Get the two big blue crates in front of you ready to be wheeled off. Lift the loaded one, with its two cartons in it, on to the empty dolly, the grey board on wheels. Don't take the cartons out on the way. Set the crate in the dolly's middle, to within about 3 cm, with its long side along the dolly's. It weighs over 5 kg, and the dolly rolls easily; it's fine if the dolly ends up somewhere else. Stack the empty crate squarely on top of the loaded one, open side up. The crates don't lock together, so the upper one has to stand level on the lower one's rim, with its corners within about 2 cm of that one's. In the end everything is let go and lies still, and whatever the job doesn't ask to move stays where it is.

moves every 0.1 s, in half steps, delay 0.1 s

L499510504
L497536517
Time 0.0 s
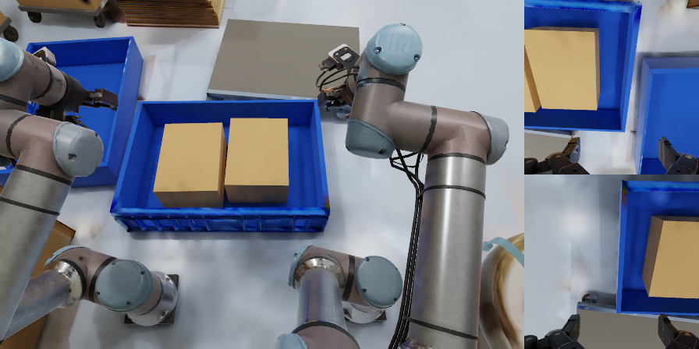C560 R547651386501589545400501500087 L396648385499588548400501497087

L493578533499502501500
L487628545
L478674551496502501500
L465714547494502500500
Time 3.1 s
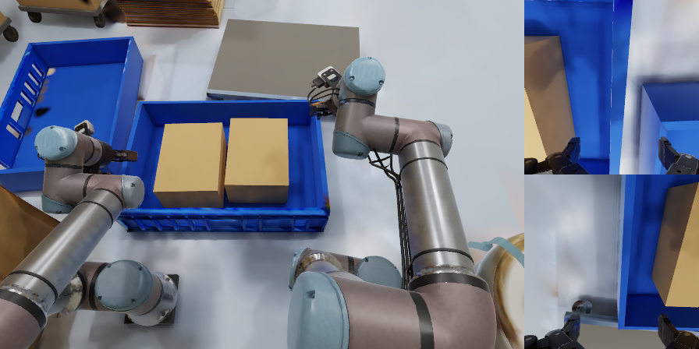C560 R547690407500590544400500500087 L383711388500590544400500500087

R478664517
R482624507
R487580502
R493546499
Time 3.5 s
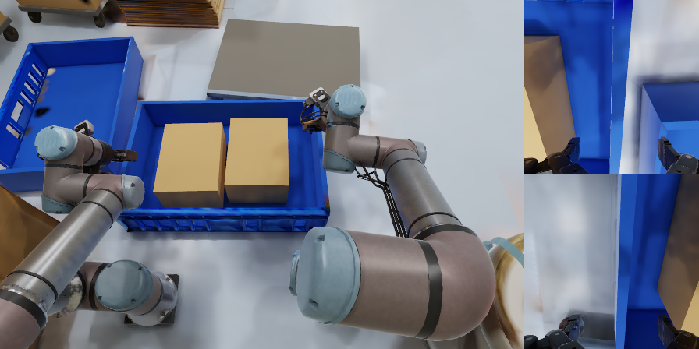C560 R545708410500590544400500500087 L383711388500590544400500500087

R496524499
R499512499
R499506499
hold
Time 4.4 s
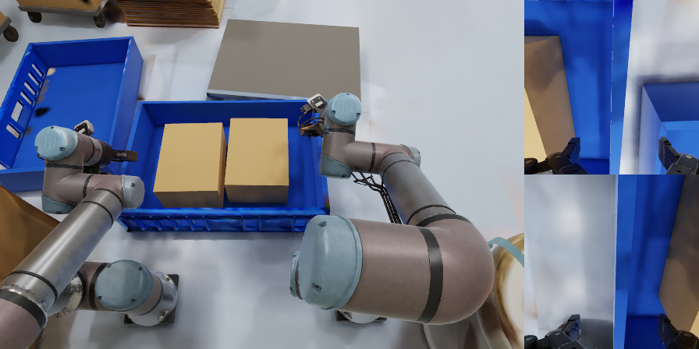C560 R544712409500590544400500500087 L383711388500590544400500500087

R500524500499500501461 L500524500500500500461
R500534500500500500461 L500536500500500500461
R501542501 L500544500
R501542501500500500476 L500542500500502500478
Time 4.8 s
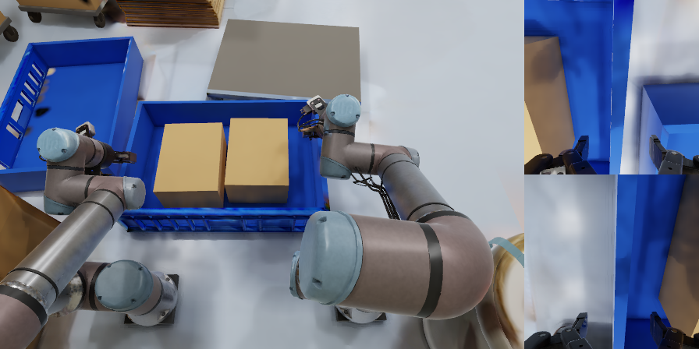C560 R544714409500590544400500500057 L383714388500590544400500500055

R501544501500500500492 L500544500500502500493
R501544501 L500544500
R500546500 L500546500
R500548500 L499548501
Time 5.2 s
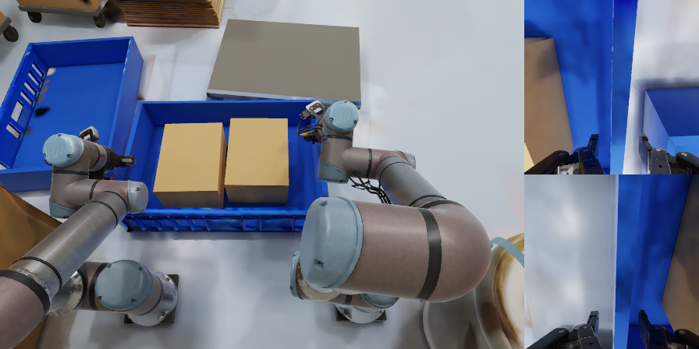C560 R544720409500590544400500500048 L383720388501590544400500501048

R500544500 L499546501
R500538500 L499540501
R500532500 L500534500
R500524500 L500526500
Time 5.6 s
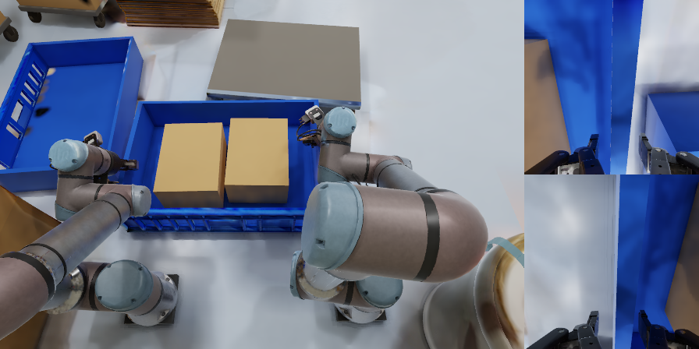C560 R544725409500590544400500500048 L383725388501590544400500501048

R500518500 L500518500
R500512500500500500460 L500512500500500500460
R500506500500500500460 L500506500500500500460
R500502500500500500460 L500502500500500500460
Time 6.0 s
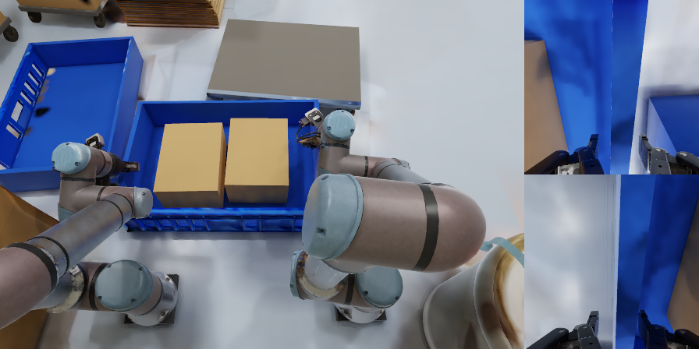C560 R544727409500590544400500500048 L383727388501590544400500501047

L500498500500500500460
R500498500500500500466 L500498500500500500469
R500496500500500500483 L500496500500500500485
R497496500500500503491 L503494500499500499491
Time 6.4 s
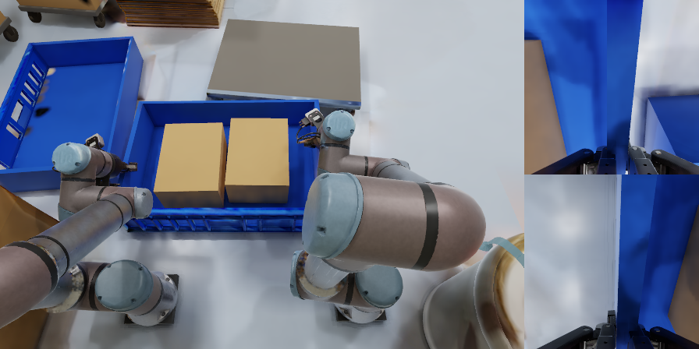C560 R544727409501590544400501501009 L383727388500590544400500501009

R497494500500500503491 L503494500499500499491
R497490500500500503491 L504490501499500499491
R496488501 L504488501
R497482503 L504482504
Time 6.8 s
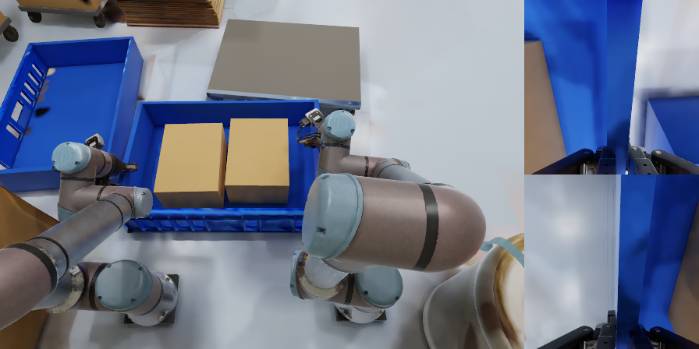C560 R544727409500590543400500501009 L383727387500590543400500500009

R497476503 L504476504
R497464506 L504464507
R497454509 L504454510
R497446509 L504446510
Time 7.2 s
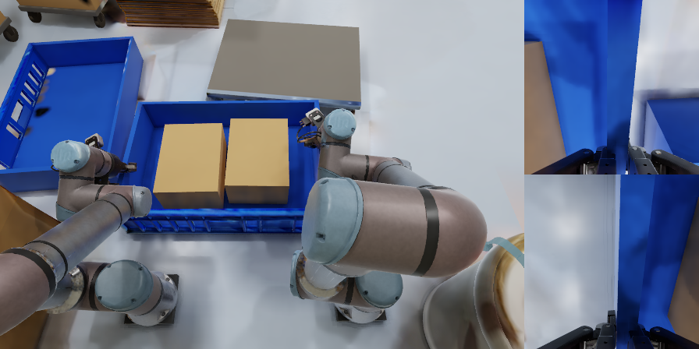C560 R544725408500591542400500501009 L383725387500591542400500500009

R497442509 L504442510
R497440509 L503440508
R497438506 L504438507
R497448506 L504448507
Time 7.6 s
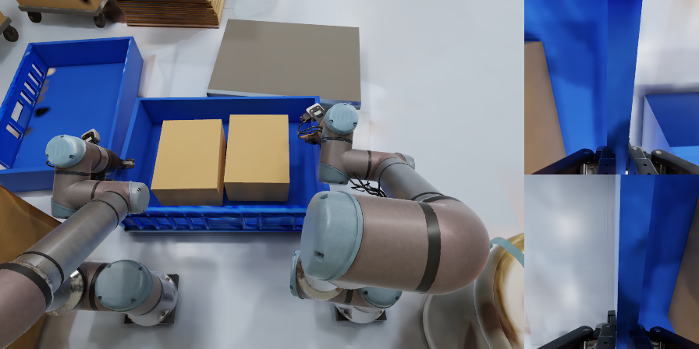C560 R544720409500591542400500501009 L383720387500591542400500500009

R497460506 L504460507
R497472506 L504472507
R497480506 L504480507
R497484509 L503484508
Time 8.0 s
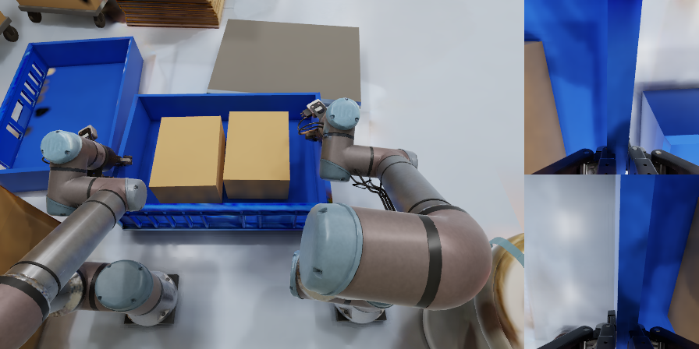C560 R544717408500591542400500501009 L383717387500591542400500500009

R497486509 L504486510
R497486509 L504486510
R499488507 L503488508
R497488506 L504488507
R497488506 L504488507
R497488506 L504488507
R497488506 L504488507
R497488506 L504488507
R497488506 L504488507
R497488506 L504488507
R497488506 L504488507
R497488506 L504488507
R497482506 L503484508
R497476506 L503478508
R499466507 L503466508
R497454509 L504454510
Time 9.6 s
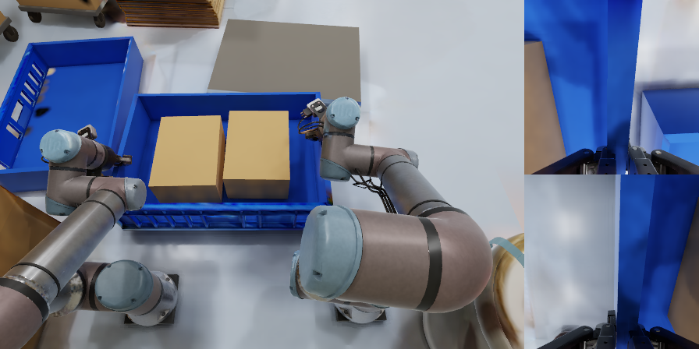C560 R544716408500591542400500501009 L383716387500591542400500500009

R497446509 L504446507
R497442509 L504442507
R499438507 L504440507
R497438506 L504438507
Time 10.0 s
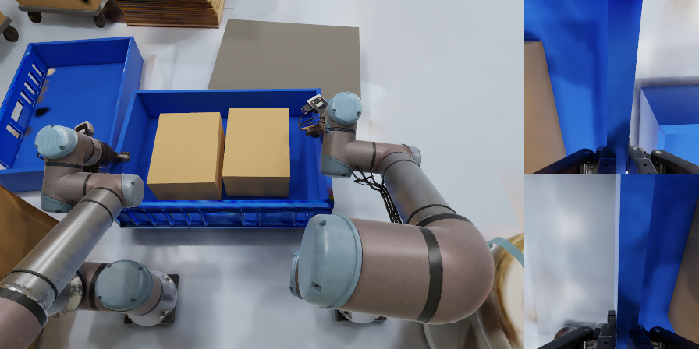C560 R544711409500591542400500501009 L383711387500591542400500500009

R497436506 L504438507
R497438506 L504438507
R499438507 L504438510
R500438508 L506438511
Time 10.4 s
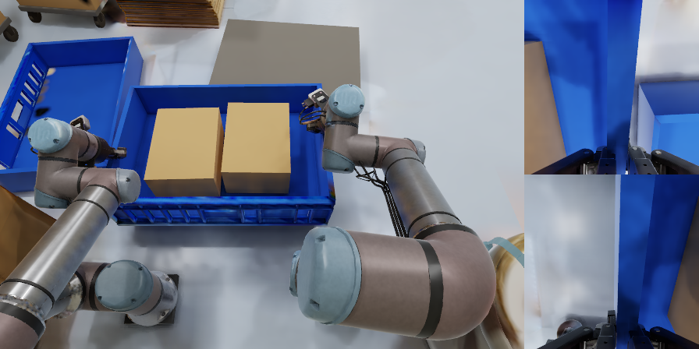C560 R544705409500591542400500501009 L383705387500591542400500500009

R499436510 L506438511
R500438511 L507438513
R503442517 L510442521
R507446524 L512448528
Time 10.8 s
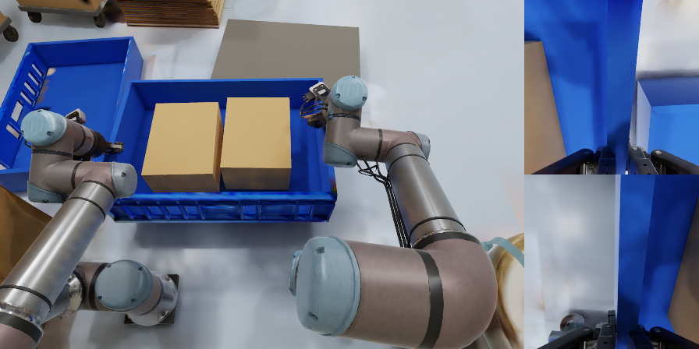C560 R544699409500591542400500501009 L383699388500591542400500500009

R510450530 L516452535
R512456531 L516456538
R513466535 L519466541
R516474538503500500491 L520474545504502499491
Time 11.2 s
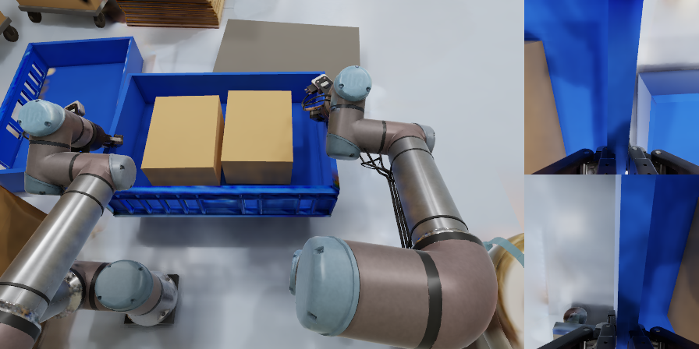C560 R546695412500590543400500501009 L384695391500591542400500500009

R516480541 L522480549
R518482542 L522482552
R518484545 L523484553
R518484545503502500491 L523484553
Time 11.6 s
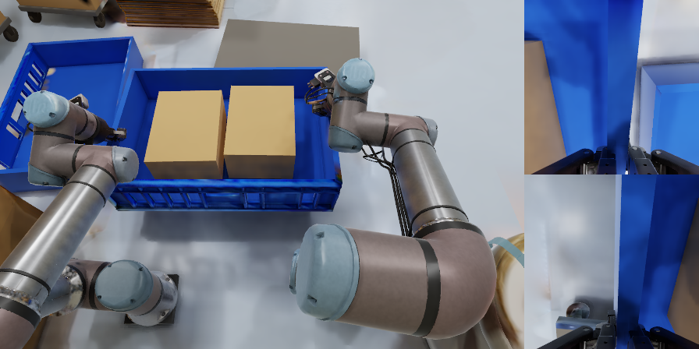C560 R548694416500591542400500501009 L386694396500591542400500501009

R518486545 L523484553504502499491
R518486545 L523484553
R518486545 L523486553
R519486546 L525486555
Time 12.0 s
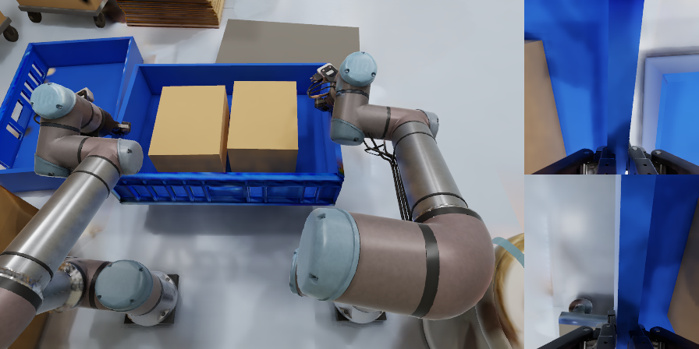C560 R550694421501591542400500502009 L388694401500591542400500501009

R519486546 L525486555504504499491
R519486546 L525486555
R519486546506500500491 L523486556
R519486546 L523486553
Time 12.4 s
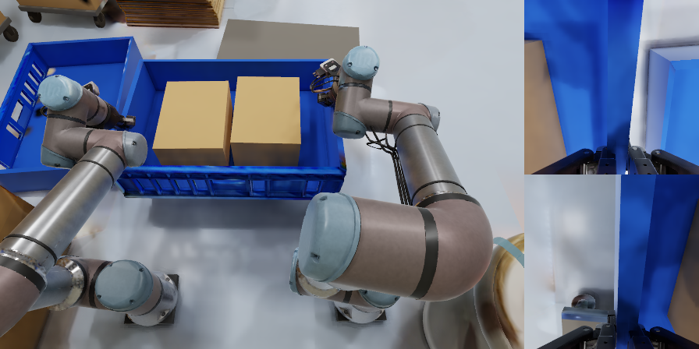C560 R553694425501591542400500503009 L391694407501591542400500502009

R519486546 L523486553
R519486544504502501491 L523486553
R519486544 L523486553
R519486544 L523486553
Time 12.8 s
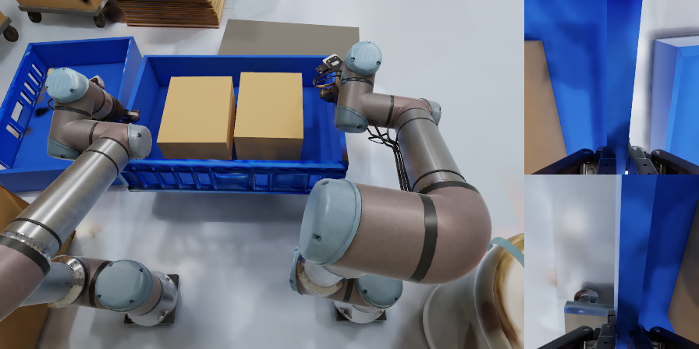C560 R555694430501591543400500503009 L393694412501591542400500503009

R519486546 L523486553
R519486546 L522486555503502500491
R519486546 L523486556
R519484546 L523486556
